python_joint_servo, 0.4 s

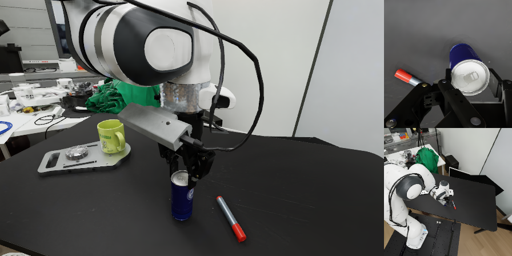R joints -15 11 -10 -153 7 165 -2, 373 -185 124, 0 1 -100, 49 87 0, 52. Camera 43 -263 408, 89 17 -43, 20 -98 3
arm.servo_j([-0.270, 0.195, -0.167, -2.668, 0.123, 2.872, -0.036])
arm.gripper.move(0.052)

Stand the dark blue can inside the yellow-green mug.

arm.servo_j([-0.076, 0.044, -0.103, -2.572, -0.001, 2.629, 0.346])
arm.gripper.move(0.011)
